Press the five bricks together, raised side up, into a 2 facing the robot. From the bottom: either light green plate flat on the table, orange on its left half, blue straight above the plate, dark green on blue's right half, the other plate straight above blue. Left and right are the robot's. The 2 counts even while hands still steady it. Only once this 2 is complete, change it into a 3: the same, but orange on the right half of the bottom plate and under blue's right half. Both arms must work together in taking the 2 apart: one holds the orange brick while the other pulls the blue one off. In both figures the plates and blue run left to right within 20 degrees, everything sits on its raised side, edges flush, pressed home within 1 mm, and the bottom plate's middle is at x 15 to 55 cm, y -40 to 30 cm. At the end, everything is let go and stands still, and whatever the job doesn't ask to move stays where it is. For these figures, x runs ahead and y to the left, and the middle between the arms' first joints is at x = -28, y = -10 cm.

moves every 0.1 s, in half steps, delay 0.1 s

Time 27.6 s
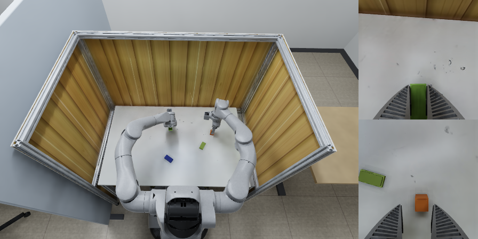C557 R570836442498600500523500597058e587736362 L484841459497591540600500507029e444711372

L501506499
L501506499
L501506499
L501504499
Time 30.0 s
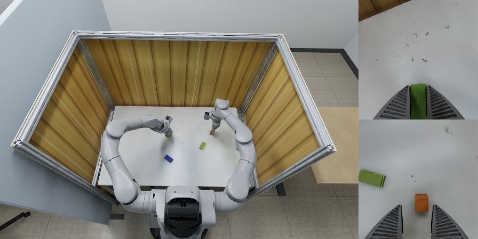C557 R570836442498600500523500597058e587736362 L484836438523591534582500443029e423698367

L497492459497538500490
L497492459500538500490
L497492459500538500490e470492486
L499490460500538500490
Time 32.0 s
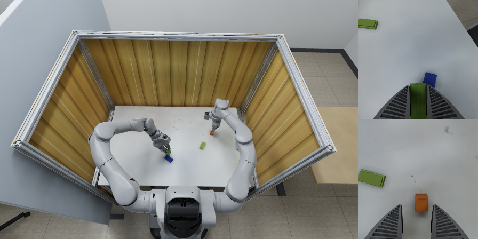C557 R570836442498600500523500597058e587736362 L482833396537591483459499409029e414693362

L499498480500522500490
L501498479500520500490e499508501
L499500483500516500490e496508502
L502504486499512499490
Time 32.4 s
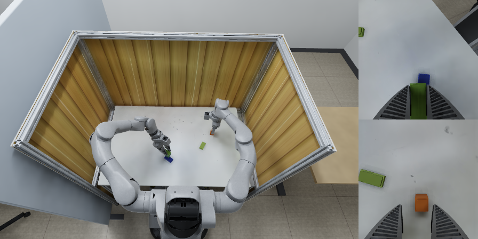C557 R570836442498600500523500597058e587736362 L482832393534592479448499415029e415694363

L502506489499510499490
L503506491501510499490
L501504490501510499490
L501504490500510500490
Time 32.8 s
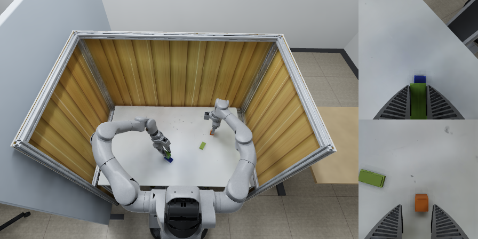C557 R570836442498600500523500597058e587736362 L482833390533591476441500419029e416695363

L501504490500508500490
L503504497
hold
hold
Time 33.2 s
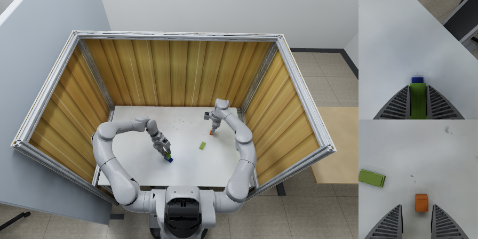C557 R570836442498600500523500597058e587736362 L482834389532591475438500421029e416695364

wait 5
L506498497
L512498492
L515500490
L515498490
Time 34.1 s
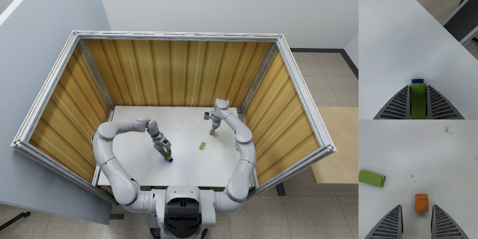C557 R570836442498600500523500597058e587736362 L483834388532591475438500422029e417695364

L514498491
L511498494
L508500497
L504502498
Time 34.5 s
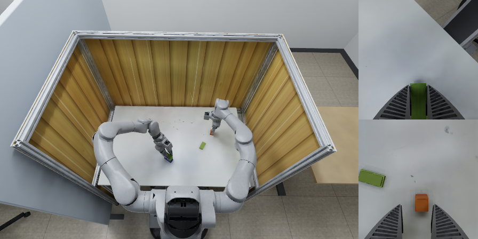C557 R570836442498600500523500597058e587736362 L485834386532591475438500422029e417695364

hold
L501502499
L501504499
L501504499
hold
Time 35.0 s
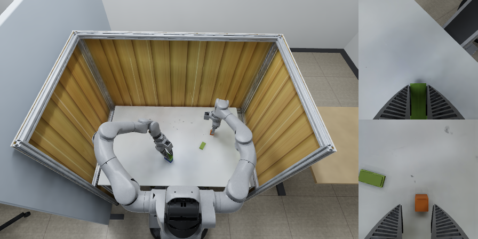C557 R570836442498600500523500597058e587736362 L486835386532591475438500422029e418695364

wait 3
L500502500
hold
L500502500
L500504500
hold
L500504500
hold
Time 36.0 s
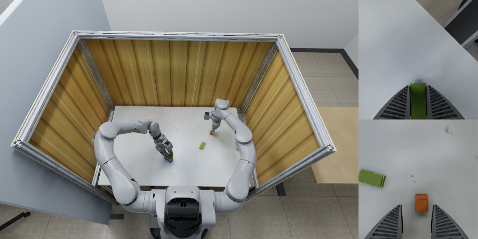C557 R570836442498600500523500597058e587736362 L486836386532591475438500421029e418696365

L500504500
L500506500
L500506500
L500504500
L500504500
hold
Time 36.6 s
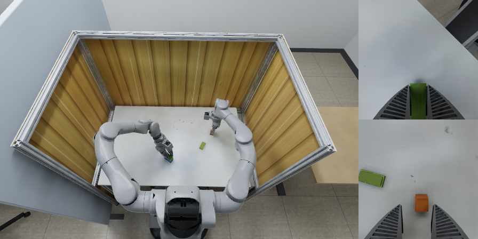C557 R570836442498600500523500597058e587736362 L486837386532591475438500421029e418696365

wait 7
L500488503500494500490
L502474507500488500490
L501472517500474500490
L501480525500466500490
L500488527501462501490
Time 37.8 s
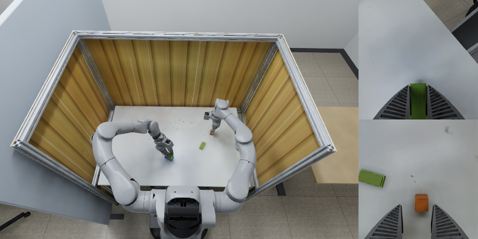C557 R570836442498600500523500597058e587736362 L487833389536591480452499412029e415693363

L501492525501462501490
L499494524500464500490
L501496525500464500490e473504485
L502496527500462500490e474506487
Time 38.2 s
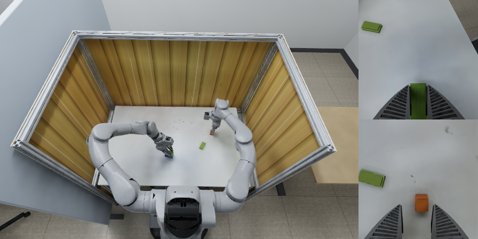C557 R570836442498600500523500597058e587736362 L488831395540591491477500403029e411692360

L498500520499462501490
L499502521499462501490
L502500521500464500490
L501504520500464500490
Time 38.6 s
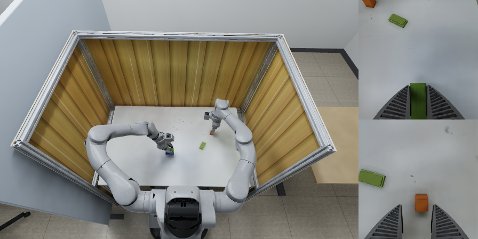C557 R570836442498600500523500597058e587736362 L489831400541591502505500400029e408693359

L501506520499462501490
L501512517499466501490
L499516513500476500490e489526500
L499512504500486500490e487524499
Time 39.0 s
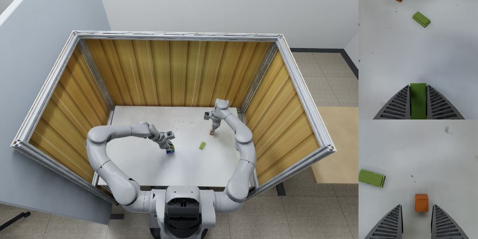C557 R570836442498600500523500597058e587736362 L490832406539591512528501404029e407695358

L497516494497492500490
L498516496
L499512499
L501508501
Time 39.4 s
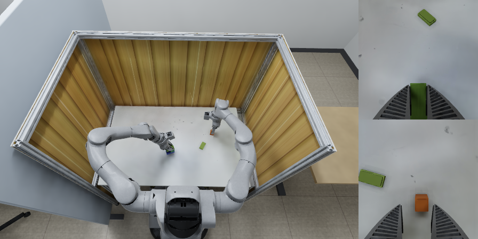C557 R570836442498600500523500597058e587736362 L489834405538592512531499405029e406698359

L503506503
L501506501
L501506501
L501506501
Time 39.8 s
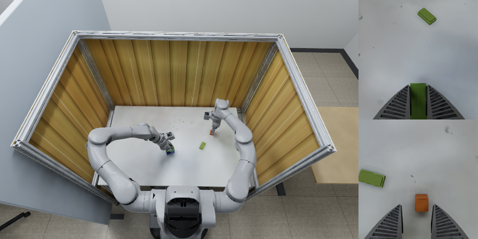C557 R570836442498600500523500597058e587736362 L489835405539592512531499405029e406698359

L500506503
L500506503
L501504501
hold
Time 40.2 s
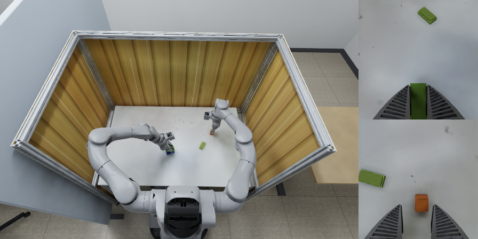C557 R570836442498600500523500597058e587736362 L489836405539592512531499405029e406699359

hold
hold
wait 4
R503494506 L500500500500500500529
R507486510 L500500500500500500529
